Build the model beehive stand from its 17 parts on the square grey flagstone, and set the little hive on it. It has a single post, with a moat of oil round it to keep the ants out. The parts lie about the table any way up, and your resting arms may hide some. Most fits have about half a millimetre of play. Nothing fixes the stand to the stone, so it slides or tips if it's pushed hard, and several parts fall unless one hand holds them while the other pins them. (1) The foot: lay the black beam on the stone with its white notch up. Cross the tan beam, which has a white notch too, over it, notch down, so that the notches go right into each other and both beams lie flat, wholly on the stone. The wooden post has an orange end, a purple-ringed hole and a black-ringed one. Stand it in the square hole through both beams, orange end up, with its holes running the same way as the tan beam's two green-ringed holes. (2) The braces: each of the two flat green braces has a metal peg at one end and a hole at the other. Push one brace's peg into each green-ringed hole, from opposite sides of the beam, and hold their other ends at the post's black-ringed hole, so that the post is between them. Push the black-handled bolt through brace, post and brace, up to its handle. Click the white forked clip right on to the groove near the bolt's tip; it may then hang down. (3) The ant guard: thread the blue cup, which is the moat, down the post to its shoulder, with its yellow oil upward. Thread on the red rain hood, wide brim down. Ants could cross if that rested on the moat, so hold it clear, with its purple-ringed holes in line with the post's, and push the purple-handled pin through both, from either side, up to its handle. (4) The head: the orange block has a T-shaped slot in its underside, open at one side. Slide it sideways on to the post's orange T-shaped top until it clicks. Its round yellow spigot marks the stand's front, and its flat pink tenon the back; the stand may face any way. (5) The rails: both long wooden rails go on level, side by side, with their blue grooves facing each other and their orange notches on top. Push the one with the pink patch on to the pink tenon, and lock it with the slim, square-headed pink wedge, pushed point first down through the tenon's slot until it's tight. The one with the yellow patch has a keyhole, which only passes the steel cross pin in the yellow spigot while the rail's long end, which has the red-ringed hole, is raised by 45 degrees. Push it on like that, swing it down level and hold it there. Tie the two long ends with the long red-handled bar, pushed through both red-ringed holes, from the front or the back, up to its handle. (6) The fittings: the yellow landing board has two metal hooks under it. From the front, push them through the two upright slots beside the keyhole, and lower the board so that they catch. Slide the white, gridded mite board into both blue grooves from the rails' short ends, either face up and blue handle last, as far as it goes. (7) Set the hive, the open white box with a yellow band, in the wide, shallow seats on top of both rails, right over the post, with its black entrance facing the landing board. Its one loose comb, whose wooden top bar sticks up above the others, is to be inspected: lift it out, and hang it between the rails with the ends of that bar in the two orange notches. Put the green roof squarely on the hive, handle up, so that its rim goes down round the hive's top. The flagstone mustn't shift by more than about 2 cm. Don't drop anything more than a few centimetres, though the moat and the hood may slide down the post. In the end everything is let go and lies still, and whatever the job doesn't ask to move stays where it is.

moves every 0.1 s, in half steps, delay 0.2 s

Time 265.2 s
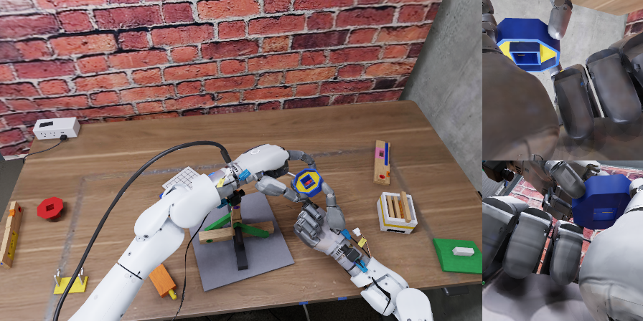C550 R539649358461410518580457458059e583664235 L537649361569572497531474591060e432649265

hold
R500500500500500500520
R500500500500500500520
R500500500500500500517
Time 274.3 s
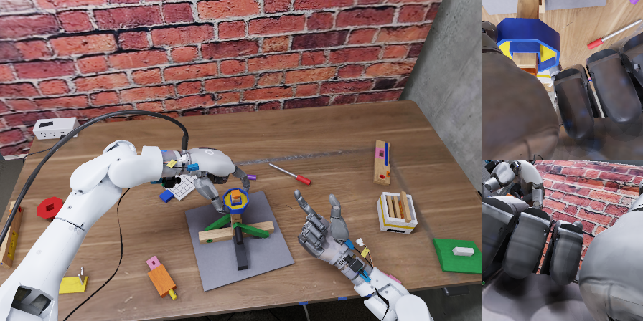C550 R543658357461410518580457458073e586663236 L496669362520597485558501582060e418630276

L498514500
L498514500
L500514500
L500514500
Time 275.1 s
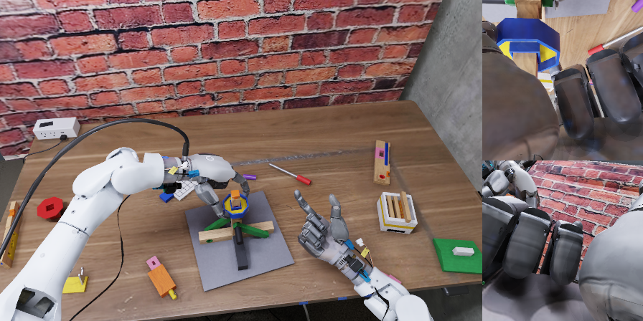C550 R543658357461410518580457458073e586663236 L496674362520597485558501582060e419632276

L500514500
L500514500
L500514500
L498514500
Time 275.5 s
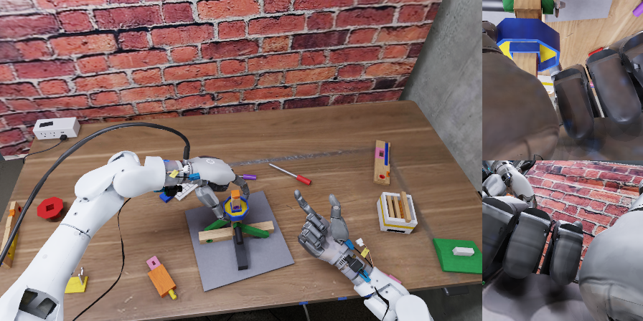C550 R543658357461410518580457458073e586663236 L496677362520597485558501582060e419632276

L498514498
L500514498
L500514500
L500514500
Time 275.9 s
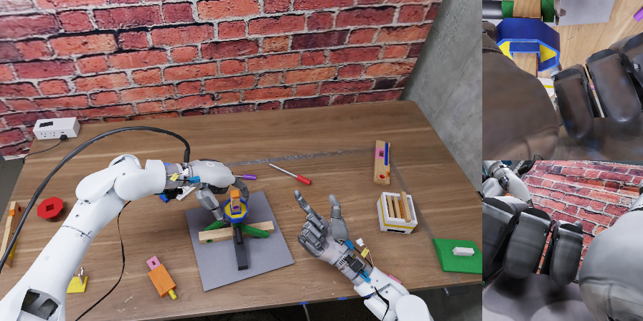C550 R543658357461410518580457458073e586663236 L496680362520597485558501582060e420633276

L500514500
L500514500
L500514500
L498510500
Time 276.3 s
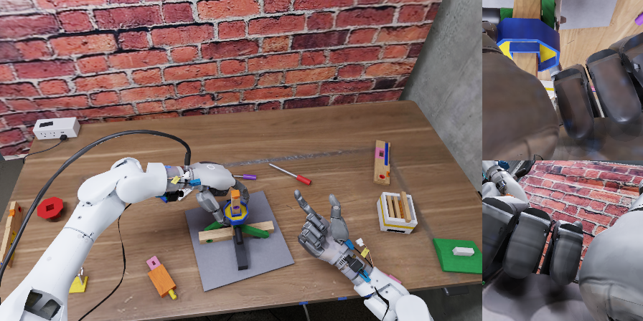C550 R543658357461410518580457458073e586663236 L496682362520597485558501582060e421634276

L498506498
L500502500
hold
hold
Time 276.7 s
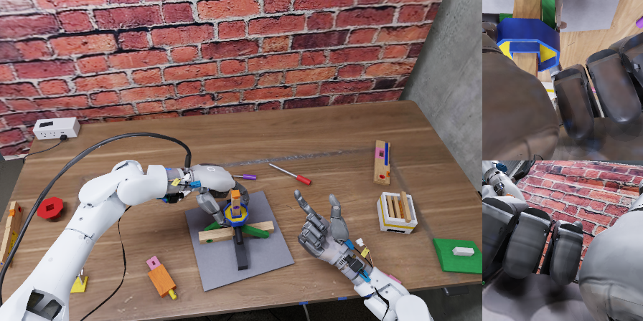C550 R543658357461410518580457458073e586663236 L496684362521597485558501582060e421634276

L498502500500500500519
L498502500500500500519
L498502500500500502516
hold
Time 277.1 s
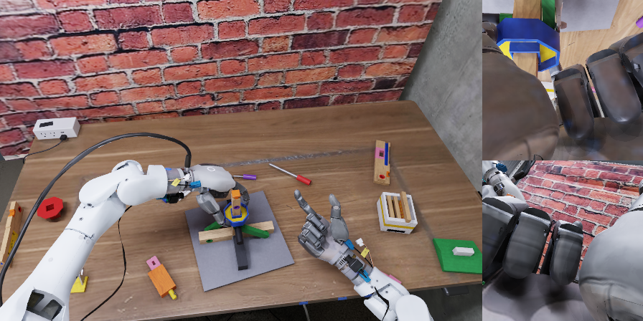C550 R543658357461410518580457458073e586663236 L496684362521597485558500582066e421634276

hold
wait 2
L495480503
L491460507
L488446512
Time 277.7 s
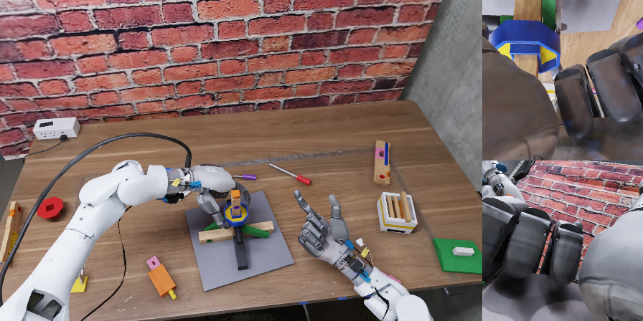C550 R543658357461410518580457458073e586663236 L496684361520597484558501582073e421634276

L486446514
L491466509
L493486505
L496498501
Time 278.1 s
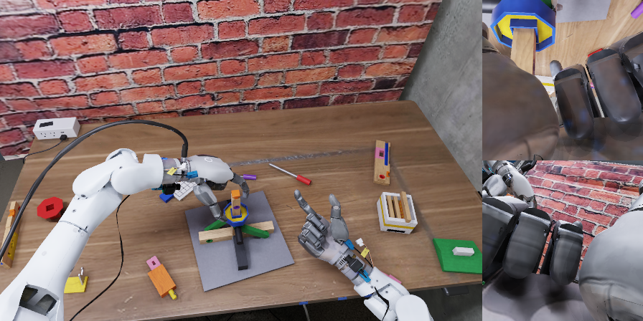C550 R543658357461410518580457458073e586663236 L494675363520597484558501581073e420631277

L496498501
L496498501
L496498501
L498498502
L498498502
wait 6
R492506513508500487500
R484512526517500472500
R482512534522500467500
R482512534524498467500
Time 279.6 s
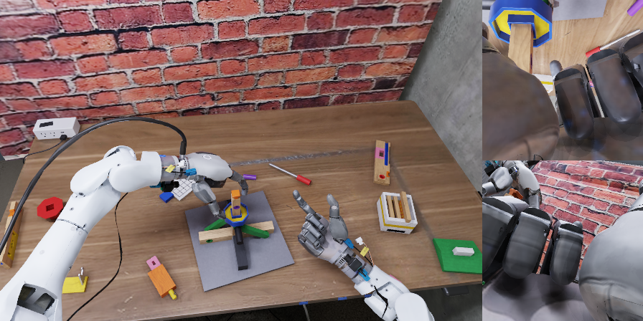C550 R542659358455412514577453457073e587664238 L494674363520597484558501582073e419631277

R480516533522498467500
R480516533522498467500
R480516533521498469500
R480516533521498469500
